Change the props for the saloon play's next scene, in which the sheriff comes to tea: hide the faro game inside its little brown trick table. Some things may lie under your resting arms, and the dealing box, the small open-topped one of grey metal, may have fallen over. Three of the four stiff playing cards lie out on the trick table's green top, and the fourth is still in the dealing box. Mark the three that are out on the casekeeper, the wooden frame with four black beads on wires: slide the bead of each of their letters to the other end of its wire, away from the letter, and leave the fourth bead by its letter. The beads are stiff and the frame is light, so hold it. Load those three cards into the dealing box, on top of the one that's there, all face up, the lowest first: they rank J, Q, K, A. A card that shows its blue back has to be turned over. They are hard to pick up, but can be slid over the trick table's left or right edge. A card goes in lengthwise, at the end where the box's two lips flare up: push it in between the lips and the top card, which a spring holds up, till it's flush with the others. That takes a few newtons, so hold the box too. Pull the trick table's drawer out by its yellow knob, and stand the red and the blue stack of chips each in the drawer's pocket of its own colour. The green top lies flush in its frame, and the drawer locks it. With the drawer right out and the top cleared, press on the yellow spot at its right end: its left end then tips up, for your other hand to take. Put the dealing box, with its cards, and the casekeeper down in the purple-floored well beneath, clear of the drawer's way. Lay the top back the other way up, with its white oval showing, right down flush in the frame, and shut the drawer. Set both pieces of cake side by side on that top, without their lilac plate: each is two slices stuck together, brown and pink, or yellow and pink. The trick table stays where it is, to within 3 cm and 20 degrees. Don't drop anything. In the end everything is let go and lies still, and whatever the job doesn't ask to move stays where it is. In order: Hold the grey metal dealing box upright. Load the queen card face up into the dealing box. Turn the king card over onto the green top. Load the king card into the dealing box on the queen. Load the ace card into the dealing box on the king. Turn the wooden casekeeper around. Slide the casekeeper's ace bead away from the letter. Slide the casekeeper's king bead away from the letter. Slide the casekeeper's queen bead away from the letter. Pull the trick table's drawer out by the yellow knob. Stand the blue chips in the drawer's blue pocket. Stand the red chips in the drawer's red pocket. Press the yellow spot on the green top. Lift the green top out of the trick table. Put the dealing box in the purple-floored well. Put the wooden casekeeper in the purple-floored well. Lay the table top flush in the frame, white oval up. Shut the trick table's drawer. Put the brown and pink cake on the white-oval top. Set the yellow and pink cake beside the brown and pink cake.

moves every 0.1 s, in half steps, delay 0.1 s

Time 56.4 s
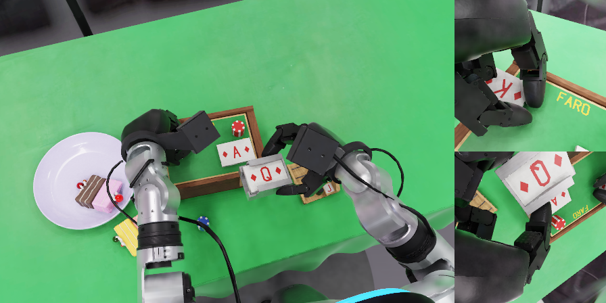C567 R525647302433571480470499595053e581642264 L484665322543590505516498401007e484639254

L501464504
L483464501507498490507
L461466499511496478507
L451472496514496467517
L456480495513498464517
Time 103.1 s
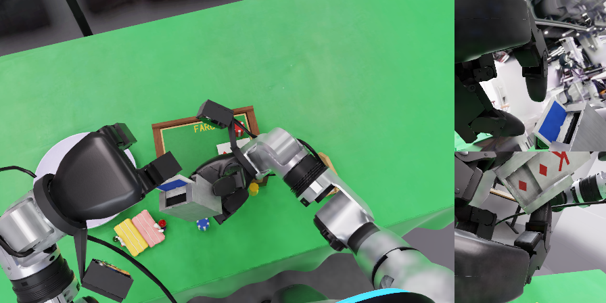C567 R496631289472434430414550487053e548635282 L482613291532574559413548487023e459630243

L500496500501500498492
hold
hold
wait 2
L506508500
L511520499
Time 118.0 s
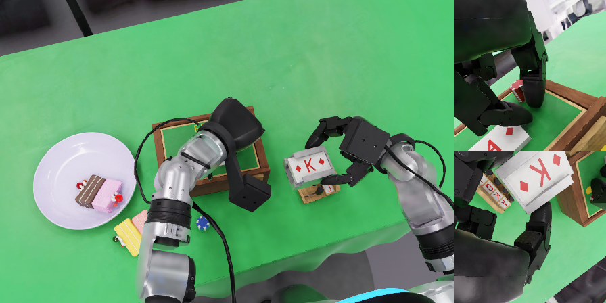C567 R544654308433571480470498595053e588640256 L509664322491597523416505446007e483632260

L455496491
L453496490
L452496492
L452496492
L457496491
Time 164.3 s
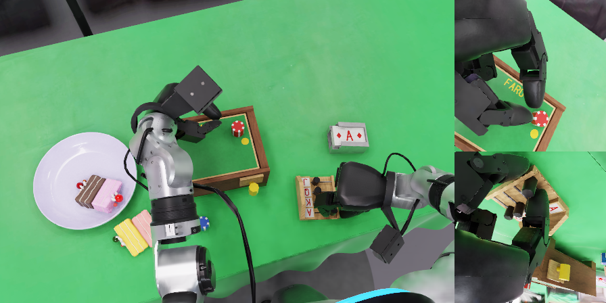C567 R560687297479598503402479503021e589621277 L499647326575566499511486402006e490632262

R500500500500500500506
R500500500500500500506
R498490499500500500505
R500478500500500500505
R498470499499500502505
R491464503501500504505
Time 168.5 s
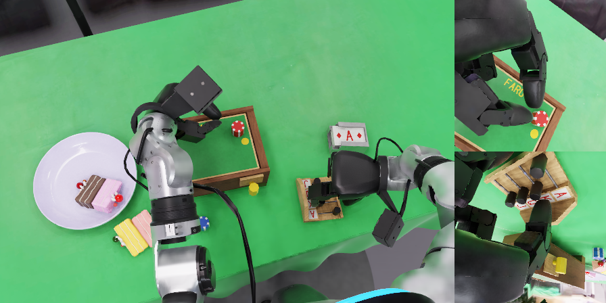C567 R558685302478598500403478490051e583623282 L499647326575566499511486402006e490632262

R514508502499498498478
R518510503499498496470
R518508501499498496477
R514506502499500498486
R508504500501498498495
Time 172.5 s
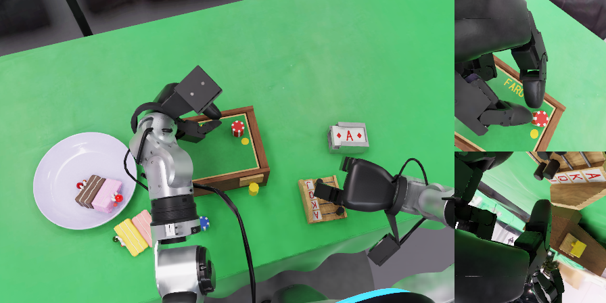C567 R558678306473583548404475489053e595617272 L499647326575566499511486402006e490632262

R501500502500500500505
R500506500500494500505
R498510499502488501505
R498518499502490501505
R501524498500496500505
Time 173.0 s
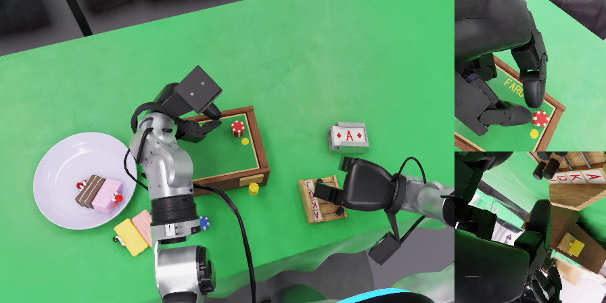C567 R558679307471583548404474486053e594618272 L499647326575566499511486402006e490632262

R502526499498500499505
R502526499498500499505
R503526497499500498505
R504526495499500498505
R506518495499500498505
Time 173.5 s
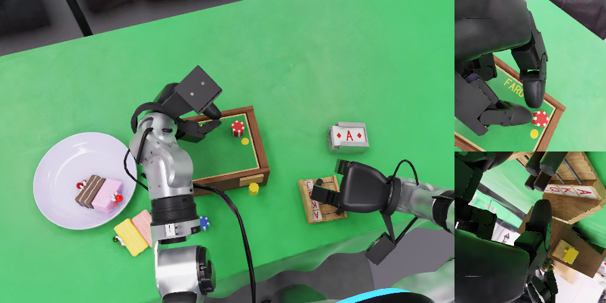C567 R558684307470582548405474485053e592622273 L499647326575566499511486402006e490632262

R503510497498500499505
R504506495498498499505
R502506494498498499505
R503506497498500499487
R507508498496500499487
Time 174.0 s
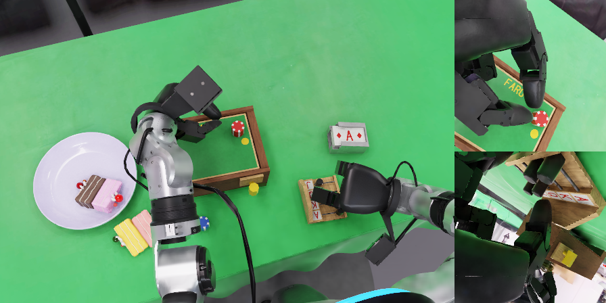C567 R558685307469582548405474484053e591623273 L499647326575566499511486402006e490632262

R510508501497500497474
R510510501496498499477
R514510502499500498469
R518510501499500498478
R509506498498498499487
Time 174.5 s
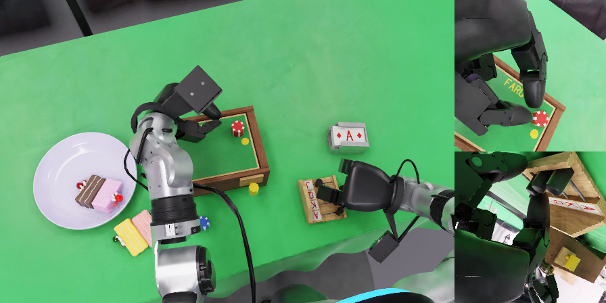C567 R560686309470582549405474485022e591624274 L499647326575566499511486402006e490632262

R505506497498498499495
R503504497497500497495
R503504497497500497495
R503506497497500497516
R505506497499500498516
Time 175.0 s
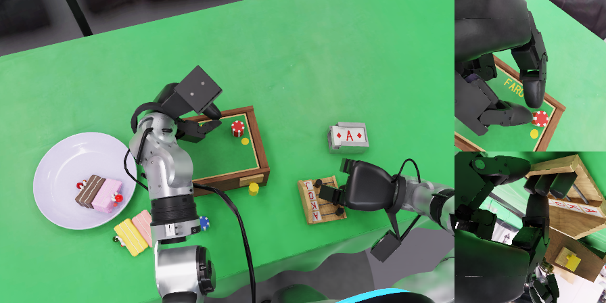C567 R561686309469582548405473484018e590624274 L499647326575566499511486402006e490632262

R503504497499500498509
R501502498500500500507
R501502498500500500507
R502502499500500500507
R501490498500500500506
R501478498500500500506
R499470498500500500507
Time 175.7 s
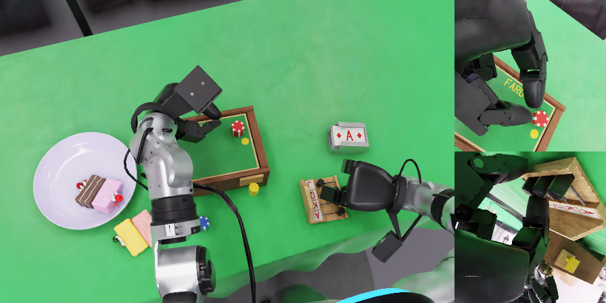C567 R562686308471583548404476484021e591624274 L499647326575566499511486402006e490632262

R492466500499500504506
R491456503501500504506
R490446505502500507505
R486458504502500507505
R484476504502500507505
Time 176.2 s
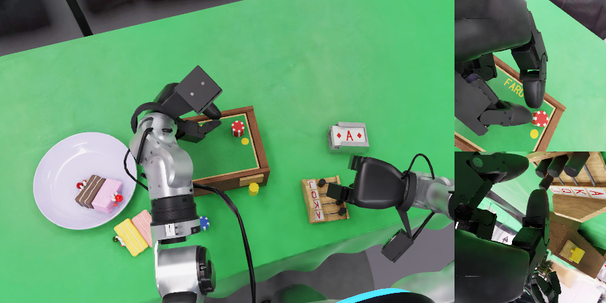C567 R563679307473584547404477485022e594617273 L499647326575566499511486402006e490632262

R488488505503500505505
R493488508503500505505
R495490509503500505505
R493490508503500505505
R494492507503500503505
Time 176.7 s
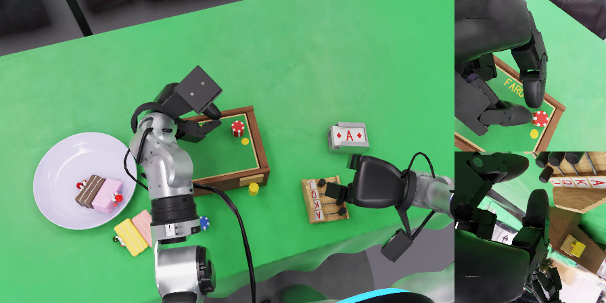C567 R562678307471584546404476484022e595616272 L499647326575566499511486402006e490632262

R496494505501500502505
R499496504502500501505
R499498502500500500505
R500500500500500500505
R500500500500500500505
R480484496499500498507
R459466492499500496507
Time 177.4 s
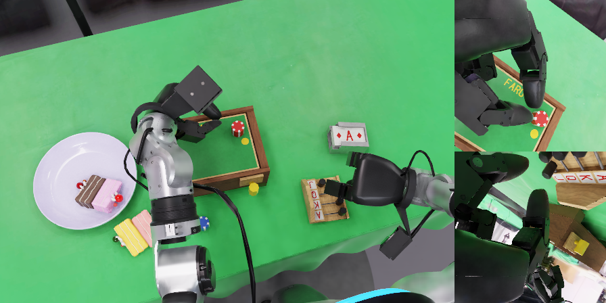C567 R561676308471583547404475484022e595615272 L499647326575566499511486402006e490632262

R427444486499498496511
R407434483499496496510
R403442481497496495513
R410456481497496495511
R420468482497498497509
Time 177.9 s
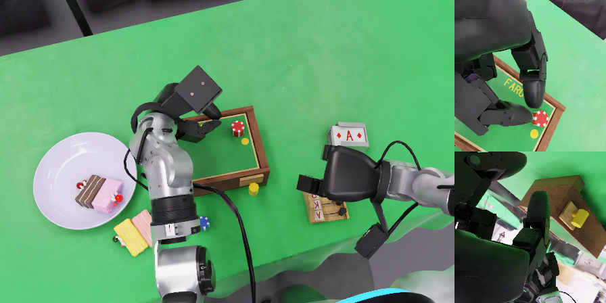C567 R547665306475585547403481483029e596610273 L499647326575566499511486402006e490632262

R419482484499496498510
R425494486499498496509
R434498491499498496508
R448498493501498496507
R466498496502498499506
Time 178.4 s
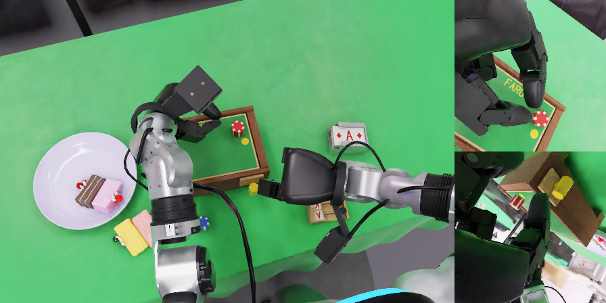C567 R531663304478587545403484483034e592614277 L499647326575566499511486402006e490632262

R470498495502498499507
R472498496502498499507
R468498495502496501507
R475500494502498501506
R476500495502498499505
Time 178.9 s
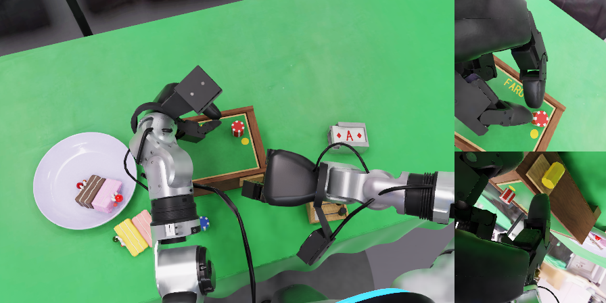C567 R525664303478587544403485483036e588618280 L499647326575566499511486402005e490632262

R480500498502498499505
R478500498502496499505
R482500497502498499505
R486500498502498499505
R490498497502498501505
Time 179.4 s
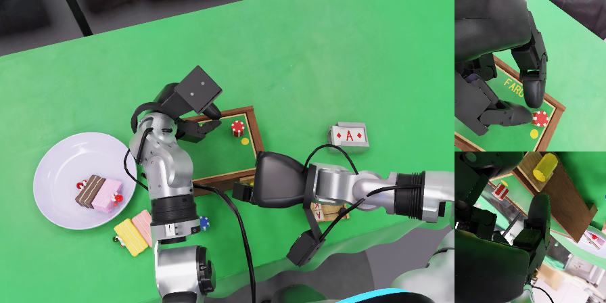C567 R522664302480588544403486483036e586619281 L499647326575566499511486402005e490632262

R492496498502498501505
R494496498502498501505
R494496498502498501505
R492496498501496502505
R494496498501498502505
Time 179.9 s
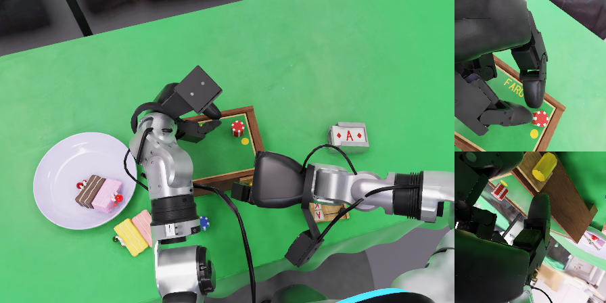C567 R522665302480588544402487483036e586620281 L499647326575566499511486402005e490632262

R497496497502498501505
R496498499502498501505
R497498497502498501505
R500500500500500500505
R500500500500500500505
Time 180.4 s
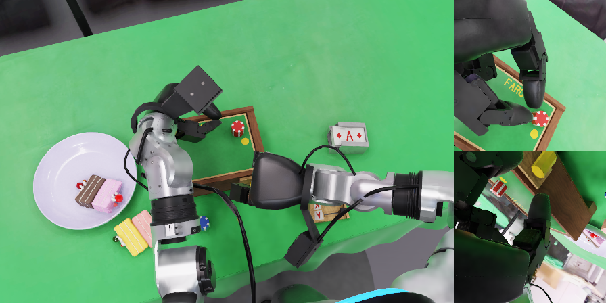C567 R521664302479587545403486481036e585620281 L499647326575566499511486402005e490632262

R500500500500500500505
R498514506498500499505
R495528509496500501505
R496540513494500500505
R498544514494500498505
R502532509497500497505
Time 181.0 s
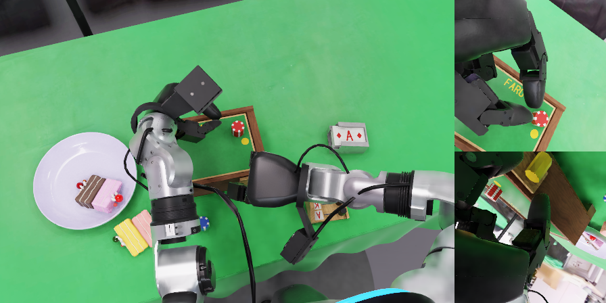C567 R520668304478588543403485481037e583622282 L499647326575566499511486402005e490632262

R505518506499502498505
R504506501498500499468
R502504499498500499468
R502504499498500499479
R502504499500500500492
